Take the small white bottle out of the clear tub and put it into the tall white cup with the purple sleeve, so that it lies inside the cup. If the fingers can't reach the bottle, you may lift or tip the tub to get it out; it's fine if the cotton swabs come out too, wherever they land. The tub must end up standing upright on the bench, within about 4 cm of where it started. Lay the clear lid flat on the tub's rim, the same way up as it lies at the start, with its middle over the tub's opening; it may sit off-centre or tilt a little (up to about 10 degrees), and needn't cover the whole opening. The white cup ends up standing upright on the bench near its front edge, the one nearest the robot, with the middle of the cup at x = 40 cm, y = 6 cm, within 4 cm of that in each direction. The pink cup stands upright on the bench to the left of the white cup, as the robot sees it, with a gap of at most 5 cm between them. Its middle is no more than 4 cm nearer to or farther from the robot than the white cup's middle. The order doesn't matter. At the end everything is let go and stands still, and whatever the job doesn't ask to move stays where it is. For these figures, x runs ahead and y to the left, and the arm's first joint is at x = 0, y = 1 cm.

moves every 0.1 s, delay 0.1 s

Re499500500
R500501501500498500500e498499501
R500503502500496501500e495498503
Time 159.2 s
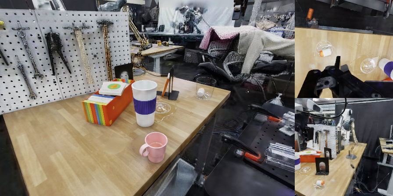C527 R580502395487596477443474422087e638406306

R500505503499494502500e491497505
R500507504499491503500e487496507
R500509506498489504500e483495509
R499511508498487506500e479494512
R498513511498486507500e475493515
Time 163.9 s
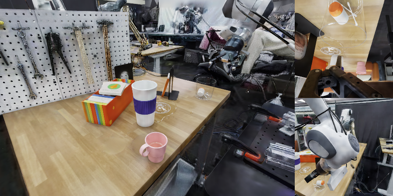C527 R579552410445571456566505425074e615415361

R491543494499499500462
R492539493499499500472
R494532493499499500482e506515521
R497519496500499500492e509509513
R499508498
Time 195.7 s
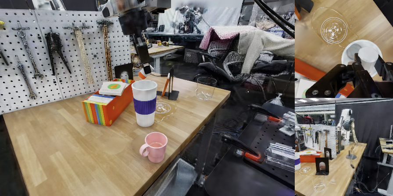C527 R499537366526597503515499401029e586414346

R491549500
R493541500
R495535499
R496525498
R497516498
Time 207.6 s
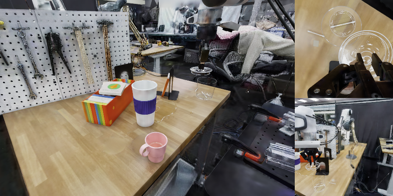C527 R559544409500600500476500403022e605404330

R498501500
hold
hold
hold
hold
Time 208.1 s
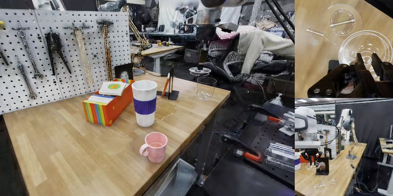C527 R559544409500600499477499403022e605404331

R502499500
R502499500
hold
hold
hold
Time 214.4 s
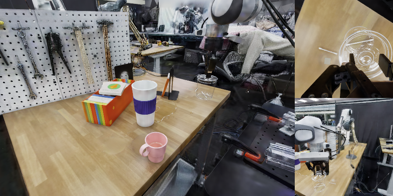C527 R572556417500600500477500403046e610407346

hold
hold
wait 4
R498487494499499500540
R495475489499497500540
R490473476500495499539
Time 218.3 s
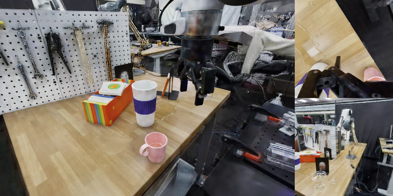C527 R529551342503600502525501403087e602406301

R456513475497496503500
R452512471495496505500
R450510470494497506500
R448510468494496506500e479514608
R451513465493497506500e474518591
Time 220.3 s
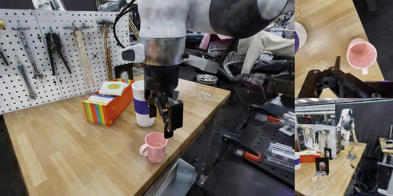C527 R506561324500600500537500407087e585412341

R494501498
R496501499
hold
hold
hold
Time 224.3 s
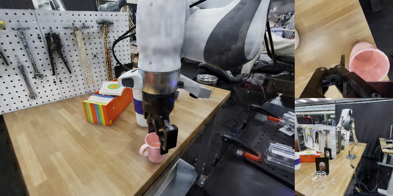C527 R505574324501600502537502407064e574421347

R498509496498500500460
R499509496498501500460
R499509496498501500460
R499509496
R499509496
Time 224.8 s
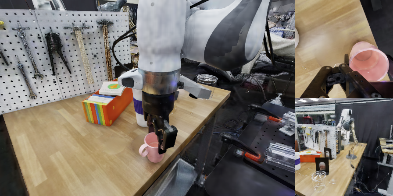C527 R505574324500600502537502407063e574421347

R499509497
R499509497
R503497500
R508485503
R520483512498502500490
R532483521
R542485529499501499490
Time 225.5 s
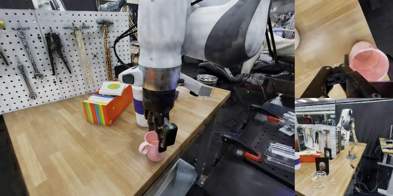C527 R507572326500600500535500406063e578419348

R544487534500501499490
R543489537500501500490e532477483
R539490537500501500490e529479481
R532491541501501501490
R526493545501501501490
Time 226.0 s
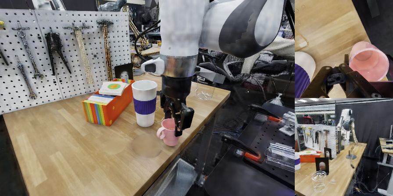C527 R520570339501600499532499405063e586414347

R521494548501501501490
R514497549500501501490
R508499547500501501490
R504500542
R499500534499500501490
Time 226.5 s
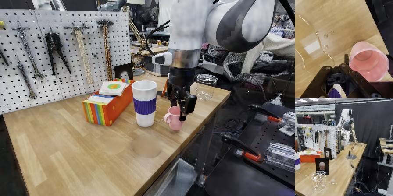C527 R525570356500600501529501404063e591413349

R497505525
R497511517498500500490
R498514512
R498515509
R497514507
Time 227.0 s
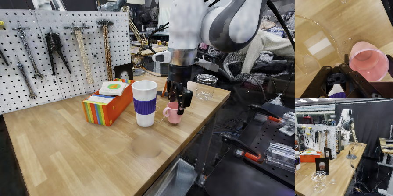C527 R525571364500600501528501404063e591414352

R496511504
R496510502
R496511500
R496512499
R496511498
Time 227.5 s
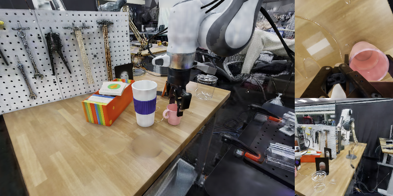C527 R525574365500600501529501404063e590416355

R500500500500500500490
hold
R501495500
R501495500
R501495500500500500521
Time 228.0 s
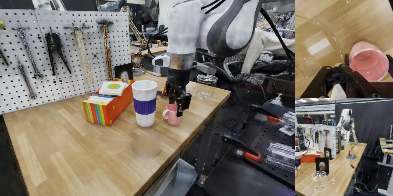C527 R525574365500600501529501404063e590417355

R501495500500500500521
R501495501500500500521
R501495501500500500515
R502496500500500500505
R502497500
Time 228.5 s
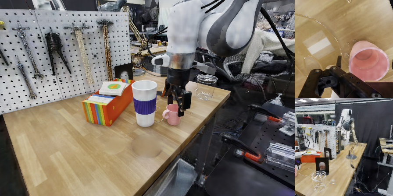C527 R524573366500600501529501404084e590416355

R503498500
R504499499
R504500499
R504500499
R502500500
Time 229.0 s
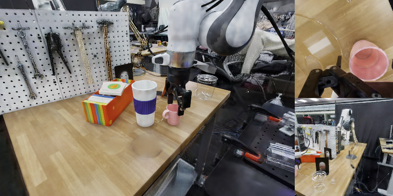C527 R525573365500600501529501404084e591416354

hold
R500486501
R500473500
R495453499501504499460
R491439499503508499460
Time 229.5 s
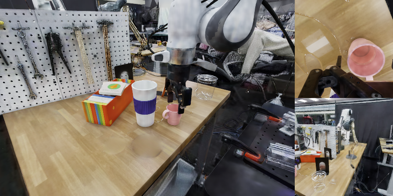C527 R524568364499600498528499404081e593413348

R486430498505512499460
R482427498507515498465
R475432496509517498475
R466435496510519498485
R458452494508517499500
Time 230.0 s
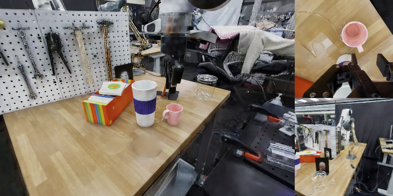C527 R516545361501600501509501400035e597405325

R455467493506516500500
R456481492503514501500
R460489496501512502500
R463492498498510503500
R465493498496509503500
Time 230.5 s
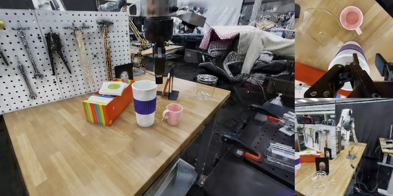C527 R506538357503599510496510401035e597405321

R468494498496508503500
R471494498497507503500e494507537
R473494499498506502500e493507530
R475494500500505502500
R476494500501505502500
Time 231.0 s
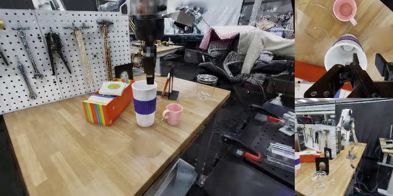C527 R501538355502600507490507401035e596406331

R477494501501505502500
R480495503500505501500
R483496504500504501500
R485497506500503501500
R487497506500503501500
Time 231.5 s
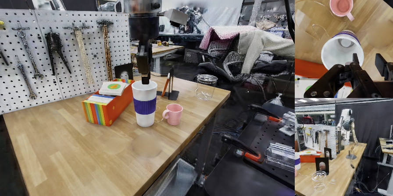C527 R498537354502600507488507401035e595407334

R487497506500503501500
R487497506501503501500
R489498504
R493499502
R496500501
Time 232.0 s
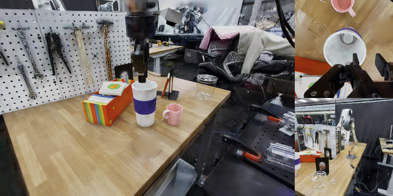C527 R495537355502600508486508401035e594408336

hold
hold
hold
hold
hold
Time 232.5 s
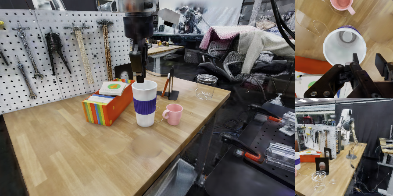C527 R494537355502600507486507401035e594408338

hold
R502499501
R502499501
R502499501
R502499501
R502499501
R502499501
R502500500
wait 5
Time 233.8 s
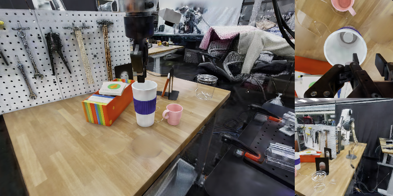C527 R495537355502600508486508401035e593408338

hold
R495510500
R491520501
R491532501
R490542498497500501500
R491541496495500502500
R493536494495500502500
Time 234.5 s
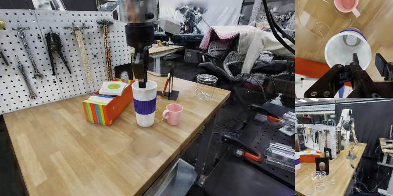C527 R496544357503599511486511402035e591410342

R495526494496500502500
R496516494497500502500
R495510494498500502500
R495508495
R495507496
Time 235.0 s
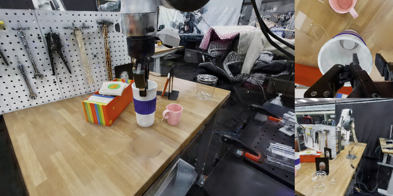C527 R496549356503600509486509401035e589413347

R495507496
R495507497498500502464
R496507497498500502464
R497507497498500501467
R498505498499501501478
R499502499499501500488
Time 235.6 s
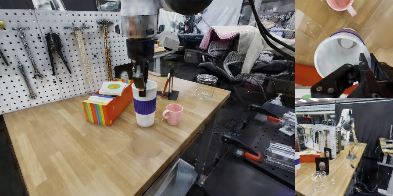C527 R495550355501600508486508401008e588414348

R500502499500500500492
R501502499500500500492
R501502499499500500492
R501501499
R501501499
R501501499
hold
R502490504
R504479509499501500492
R509475522499502500492
R514471535500502499492
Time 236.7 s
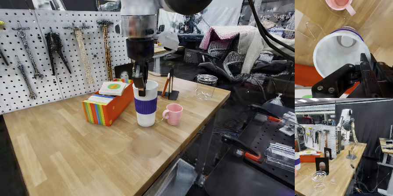C527 R495549356500600505484505401008e589413348

R518471545502502499492e518484475
R523472547503502498492e517484472
R526473546503502498492
R528474544503502498492
R537478538503502497492
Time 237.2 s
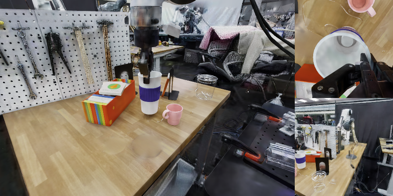C527 R500543372499600504479504402008e594410345

R545482532503502497492
R550485525503502497492
R553488513504502498492
R554492502505502498492
R555494496505502498492
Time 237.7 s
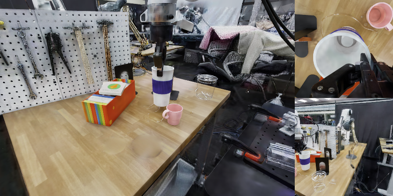C527 R514542380500600502473502404008e598407336

R556496491506502498492
R554497490507502498492
R550496491507501498492
R540495493507501498492
R531497495506500499492
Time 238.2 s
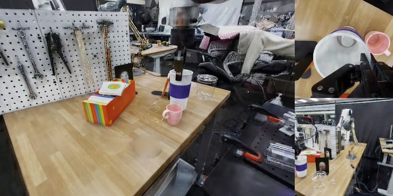C527 R531545375502600503469503405008e599404319

R522500497505499499492
R517503498504499500492
R513504498
R510503498
R506500499
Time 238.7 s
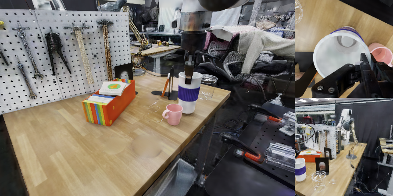C527 R537548374503600506467506406008e600404313

R503501499
R501502500
R500504500
R499505500
R499503500
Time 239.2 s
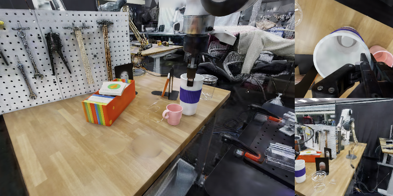C527 R538550373502600507468507406008e600404314

R500502501
hold
hold
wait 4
R500501501500499499528
R500501501500499499528
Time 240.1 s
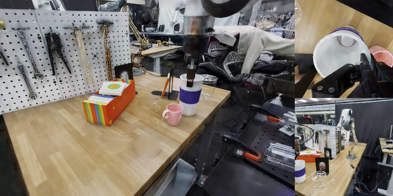C527 R538550373502600507468507405008e600404314

R500501501500499499527
R500500501500500499517
R499499501500500499508
R498498501
R498498501
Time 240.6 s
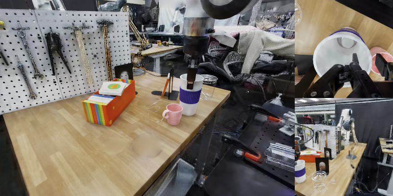C527 R539551374503600507469507405036e599404315

R498498500
hold
hold
hold
R502500499
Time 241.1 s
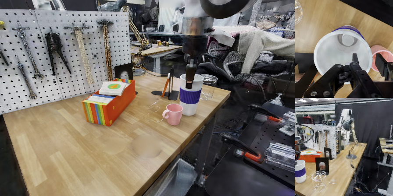C527 R538550374502600507469507405036e600404313

R502487499
R502474500
R501453500
R500436501
R500434500503498502500
R500439498503497502500
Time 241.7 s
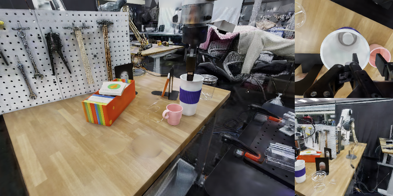C527 R538538375505600505467506406036e603405305

R502459496503497502500
R502476495501497503500
R502489495500498503500
R502496495498498503500
R502498495498498503500
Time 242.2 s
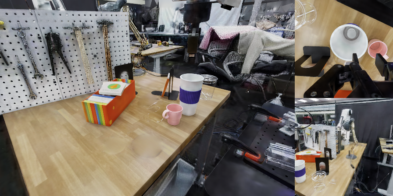C527 R538528375505599509467510406036e607407293

R502499495498498503500
R502499496499498502500
R502499497
R501499498
hold
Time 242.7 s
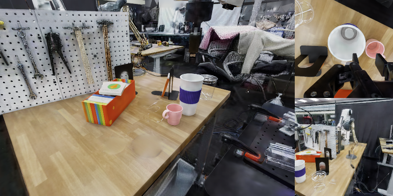C527 R538528374503600507469507405036e608407292

hold
hold
hold
hold
hold
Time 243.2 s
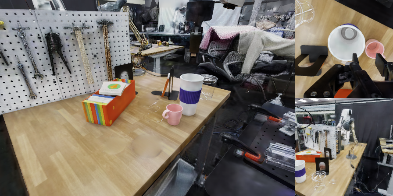C527 R538528374503600507469508405036e608407291

hold
hold
hold
hold
hold
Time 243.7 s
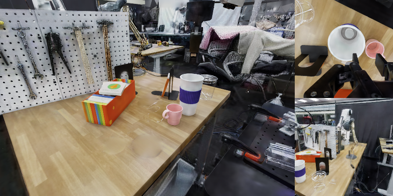C527 R538528374503600507469508405036e608407291

hold
hold
hold
hold
hold
